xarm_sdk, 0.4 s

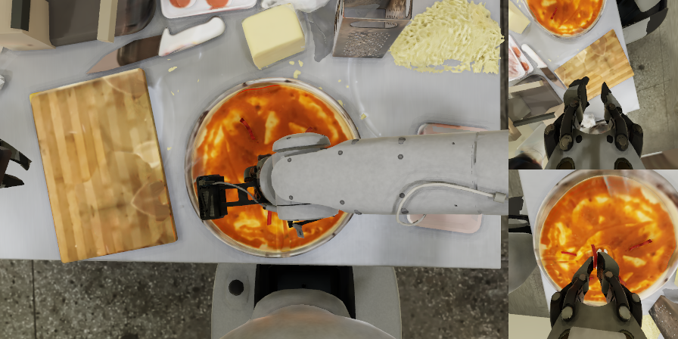R 275 89 71, -6 34 -94, 99 12 -2, 6. L 300 409 282, -15 -41 -90, -94 34 0, 20. Camera 302 11 833, -1 11 -99, 0 -99 -11
right.set_servo_cartesian([274.6, 89.2, 71.1, -178.5, -20.1, 96.3])
right.set_gripper_position(45)
left.set_servo_cartesian([299.8, 408.7, 281.8, -179.8, -26.0, -110.1])
left.set_gripper_position(144)

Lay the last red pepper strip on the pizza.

right.set_servo_cartesian([280.9, 133.5, 59.9, -179.7, -20.0, 98.8])
right.set_gripper_position(0)
left.set_servo_cartesian([299.7, 408.6, 281.7, -179.8, -26.0, -110.1])
left.set_gripper_position(148)
